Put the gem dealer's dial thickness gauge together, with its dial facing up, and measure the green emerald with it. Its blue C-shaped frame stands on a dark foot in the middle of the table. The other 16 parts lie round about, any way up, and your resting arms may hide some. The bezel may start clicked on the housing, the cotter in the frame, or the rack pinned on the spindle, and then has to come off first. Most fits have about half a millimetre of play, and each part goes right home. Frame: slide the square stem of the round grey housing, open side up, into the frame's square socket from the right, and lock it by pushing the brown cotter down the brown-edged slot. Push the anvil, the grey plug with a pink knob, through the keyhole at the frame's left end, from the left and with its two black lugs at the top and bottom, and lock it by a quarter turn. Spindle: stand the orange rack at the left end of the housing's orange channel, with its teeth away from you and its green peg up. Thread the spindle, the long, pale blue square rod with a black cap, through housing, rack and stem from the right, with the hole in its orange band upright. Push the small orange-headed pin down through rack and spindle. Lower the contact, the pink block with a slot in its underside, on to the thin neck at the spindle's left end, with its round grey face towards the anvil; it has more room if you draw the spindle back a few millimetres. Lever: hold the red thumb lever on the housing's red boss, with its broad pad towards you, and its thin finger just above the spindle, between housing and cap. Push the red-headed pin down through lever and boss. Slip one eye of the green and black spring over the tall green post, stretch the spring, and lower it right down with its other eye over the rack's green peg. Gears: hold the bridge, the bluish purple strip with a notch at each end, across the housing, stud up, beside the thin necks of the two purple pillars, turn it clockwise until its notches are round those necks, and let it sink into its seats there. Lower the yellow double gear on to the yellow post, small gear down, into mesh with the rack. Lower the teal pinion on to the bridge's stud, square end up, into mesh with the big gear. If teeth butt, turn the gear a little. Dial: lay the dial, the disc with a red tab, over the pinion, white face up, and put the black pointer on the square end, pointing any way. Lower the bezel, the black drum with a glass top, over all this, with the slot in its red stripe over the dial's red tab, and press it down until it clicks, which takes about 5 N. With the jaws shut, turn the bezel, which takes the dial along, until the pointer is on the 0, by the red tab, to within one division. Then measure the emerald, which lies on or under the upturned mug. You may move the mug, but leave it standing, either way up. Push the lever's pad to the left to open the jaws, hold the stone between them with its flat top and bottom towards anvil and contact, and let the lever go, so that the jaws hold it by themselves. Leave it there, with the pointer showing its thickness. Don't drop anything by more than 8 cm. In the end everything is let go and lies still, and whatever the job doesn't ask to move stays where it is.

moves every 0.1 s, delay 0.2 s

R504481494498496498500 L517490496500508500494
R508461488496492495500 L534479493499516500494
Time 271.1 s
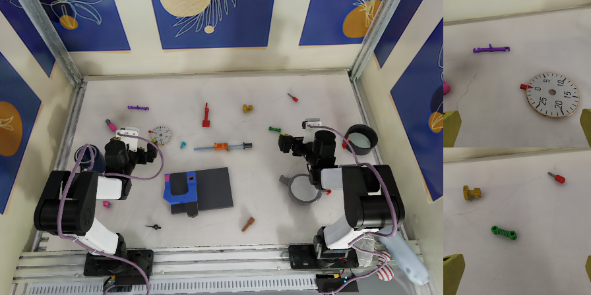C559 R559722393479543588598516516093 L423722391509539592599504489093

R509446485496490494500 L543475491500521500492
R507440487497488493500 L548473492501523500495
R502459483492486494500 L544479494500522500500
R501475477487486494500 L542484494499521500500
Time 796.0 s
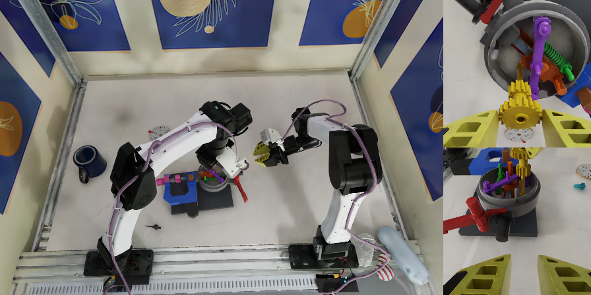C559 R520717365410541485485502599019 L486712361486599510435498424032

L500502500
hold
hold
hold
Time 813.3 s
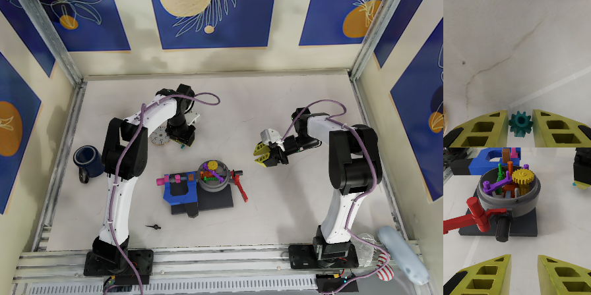C559 R520717365410541485485502599019 L462741394509600498591491459017

L525467503498476483490
L526466504499476483490
L527466505498476482490
L527467505498476482490
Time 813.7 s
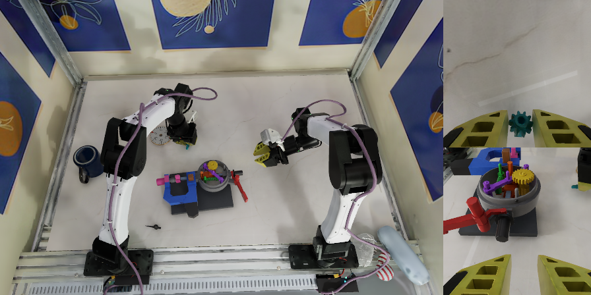C559 R520717365410541485485502599019 L466740393520598495596479482017

L527468505497477482490
L527469505496477482490
L527468506495478482490
L527467506495478482490
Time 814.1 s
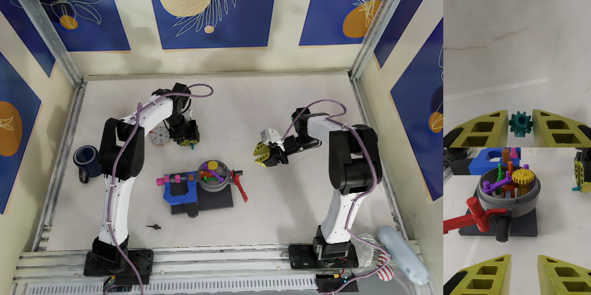C559 R520717365410541485485502599019 L470738392533594494594468507017

L528467507494478482490
L528467506493479482490
R494498509504506499500 L528467506492480481490
R487496517508512499500 L527467506492480481490
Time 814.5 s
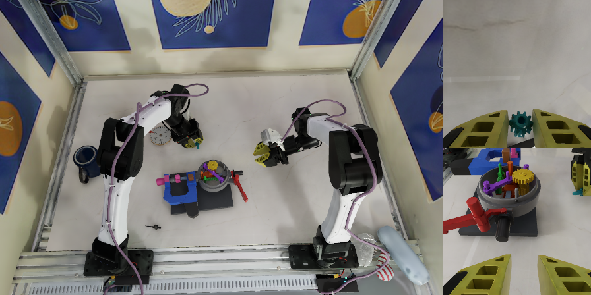C559 R520717365410541485485502599019 L475737391545589493586460531017

R482494525513517498500 L527468505490481482490
R477488533517519498500 L527467506490481482490
R476487542520521498500 L528466507490482481490
R477489546520523498500 L528469505488483481490
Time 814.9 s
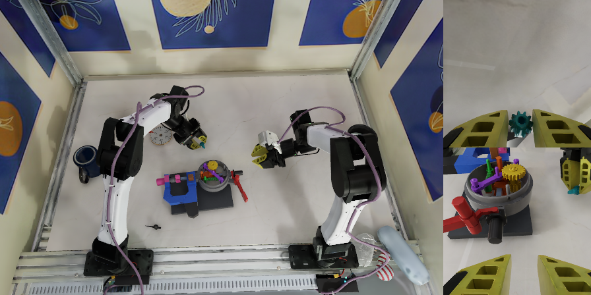C559 R518720366410544495494500600019 L479736391556582492572456553017

R478490547521524498500 L527469505487483482490
R478486547522524499500 L528469506487484482490
R485482540520519500500 L523471505491489485490
R486482536517516501505 L520473505493492487490
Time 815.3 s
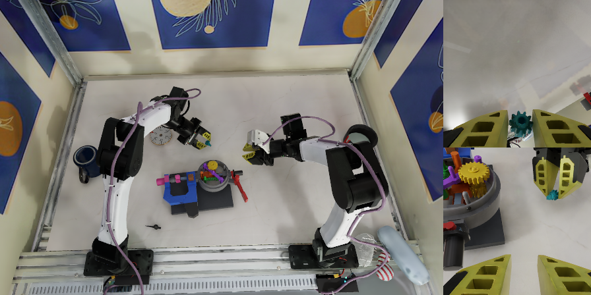C559 R512722372413547512509491599019 L484735391566575492557457570017

R488486532514513502505 L519474504494494488490
R486491526512510501500 L518477503495495489490
R486496522510508501500 L516479502495496490490
R488498520509508501500 L515481502496497491490
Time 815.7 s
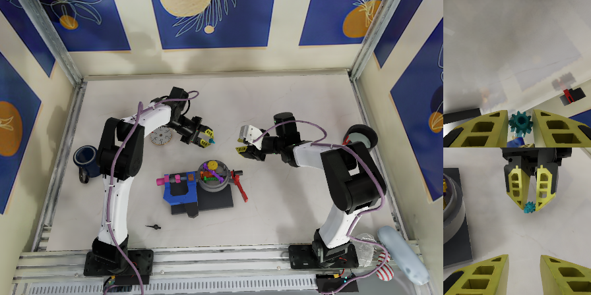C559 R506721381416546530522478595023 L487733392573568492544462581017

R489495520509507501500 L514481502497498492490
R492492518509506501500 L513483502498499493490
R494490516508505502500 L515484501496498491490
R495488515508504502500 L517484500493496490490
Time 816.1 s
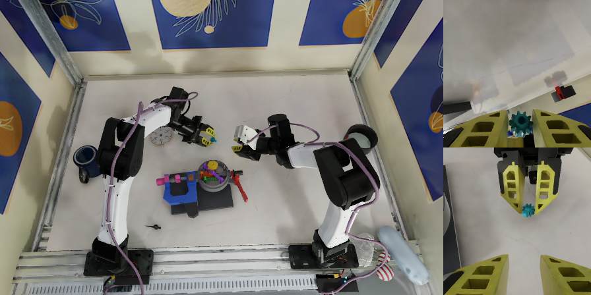C559 R504723383418546534526476594023 L489732392576564492539465585017

R495488514508504502500 L519485500490495488490
R495488513508503502500 L518486500492496490490
R495488513508503502500 L516486501495499492490
R495489511507502502500 L514487500498501493490
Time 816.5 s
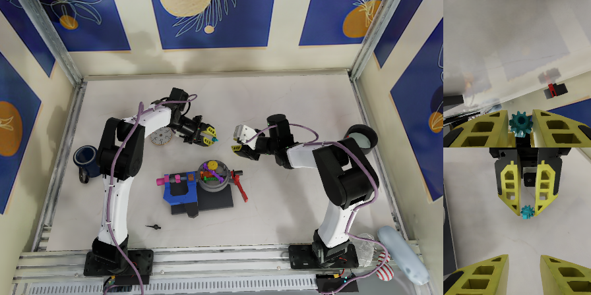C559 R504723384419546535527476593023 L490731392579561492533469589017

R496490509506502502500 L512489499499502494490
R498492507504501501500 L512489500500502495490
R499494505 L512490500500502495490
R499496503 L509491501501501496490
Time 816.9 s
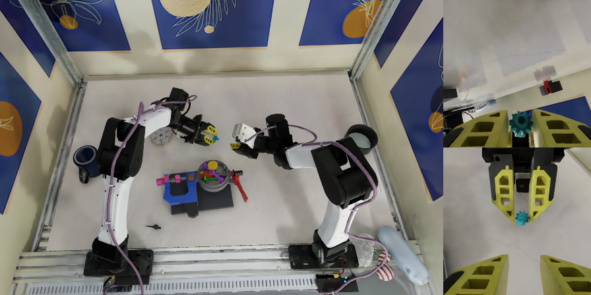C559 R503722386419544539529472591023 L491730392581558492529472591017

R499498502 L507492502501501497490
R500500500 L506493502502501498490
L505495501
L504497500
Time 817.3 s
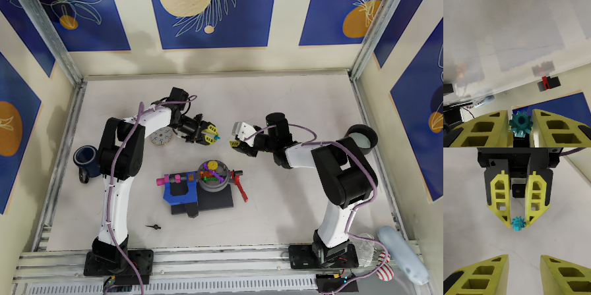C559 R502720387419543541530470591023 L492728393583555492528472592017

L502499500
hold
hold
hold
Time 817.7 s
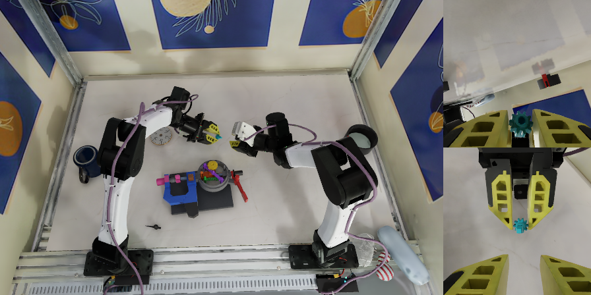C559 R502720387419543541530470591023 L494728393583554491529470591017

hold
R493501505505502500500
R487502510509504501500
R488501510510504501500
R488501509509504502500
R490498509508504502500
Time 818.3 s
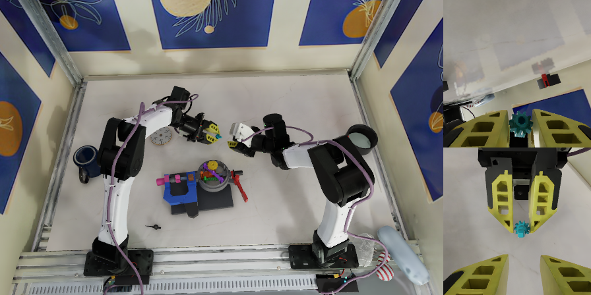C559 R500722388420542542530467589023 L494727393583554491529470591017

R490500507507503502500
R493500504504503501500
R495499504503502501500
R496499505501502501500
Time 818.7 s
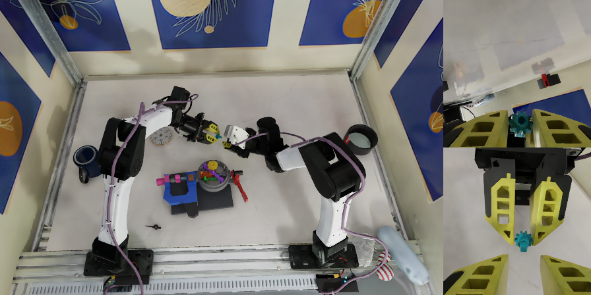C559 R496724389420539546531461587023 L494727393583554491529470591017

R495501504
R493502505
R492502505
R493500505
